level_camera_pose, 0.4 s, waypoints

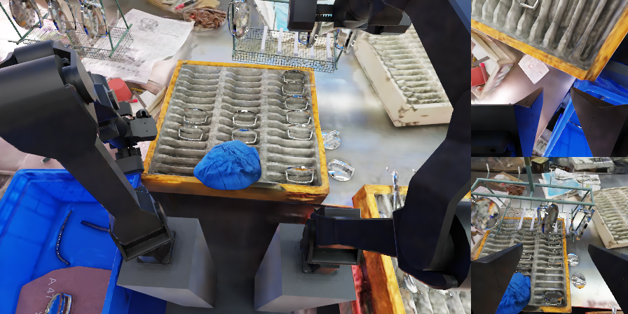R 183 259 463, 5 66 75, 100 -1 -6, 86. L -277 567 396, -8 95 30, 28 31 -91, 36. Camera 737, 0 84 54, 100 -1 0
R546565366505566575600499494086 L431642349492595530528531409036

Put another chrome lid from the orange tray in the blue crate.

R546565366505566575600500494086 L464648376504595532491532406036
